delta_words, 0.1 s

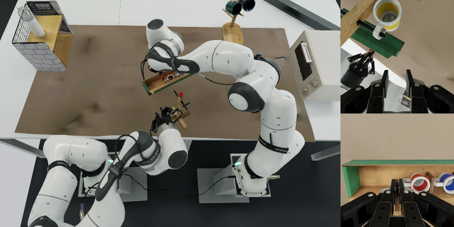R -56 981 686, 1 100 0, 87 -1 49, 8. L -50 893 401, -22 60 77, -68 47 -56, 30. Camera 1079, 0 92 40, 100 0 0

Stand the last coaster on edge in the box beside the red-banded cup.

R right 0 tipaway 0 close 8 L right 34 down 4 near 24 cw 2 tipleft 13 close 1
